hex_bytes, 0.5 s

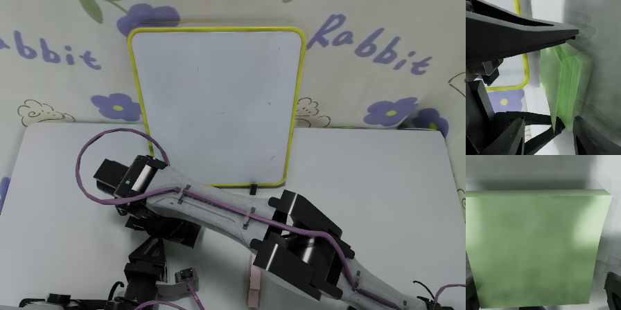R -133 707 117, -2 98 -17, 95 -3 -30, 90. L -153 691 93, 13 37 92, -9 93 -37, 36. Camera 728, 0 92 38, 100 0 0

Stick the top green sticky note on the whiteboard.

7FF7FF8107FF7EE7F90007F47FD7FB7F47F08269C3
